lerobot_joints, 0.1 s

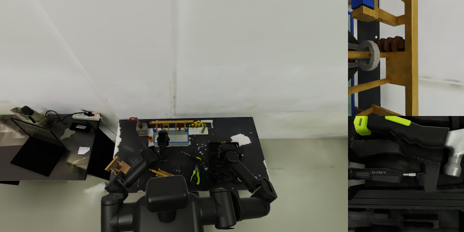R joints -1 -58 25 -104 -150 -27 -72, 330 -409 28, -1 0 -100, -100 5 1, 16. L joints -22 20 -49 -106 51 30 59, 506 22 155, 87 -4 -50, -4 -100 0, 19. Camera 44 -28 1300, 46 -3 -89, -6 -100 0
{"right_j1.pos": -0.6, "right_j2.pos": -58.4, "right_j3.pos": 25.0, "right_j4.pos": -103.9, "right_j5.pos": -149.9, "right_j6.pos": -27.4, "right_j7.pos": -71.8, "right_grip.pos": 15, "left_j1.pos": -21.9, "left_j2.pos": 20.0, "left_j3.pos": -49.0, "left_j4.pos": -105.5, "left_j5.pos": 51.2, "left_j6.pos": 29.8, "left_j7.pos": 58.7, "left_grip.pos": 18}

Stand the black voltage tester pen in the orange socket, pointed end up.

{"right_j1.pos": -0.6, "right_j2.pos": -58.4, "right_j3.pos": 25.0, "right_j4.pos": -103.9, "right_j5.pos": -149.9, "right_j6.pos": -27.4, "right_j7.pos": -71.7, "right_grip.pos": 0, "left_j1.pos": -18.9, "left_j2.pos": 21.8, "left_j3.pos": -49.6, "left_j4.pos": -110.6, "left_j5.pos": 51.3, "left_j6.pos": 30.0, "left_j7.pos": 61.2, "left_grip.pos": 0}
